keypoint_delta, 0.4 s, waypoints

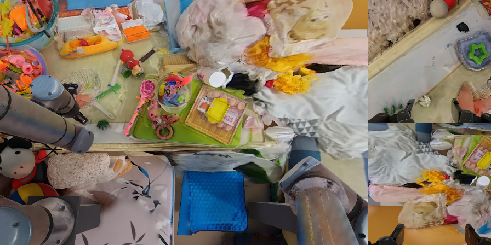R 482 324 296, 1 87 49, -100 2 -1, 87. L -442 888 313, -13 99 5, -78 -13 61, 56. Camera 958, 0 95 31, 100 0 0

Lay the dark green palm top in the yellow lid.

R500500500504500500495500500 L547513499510510447535494533
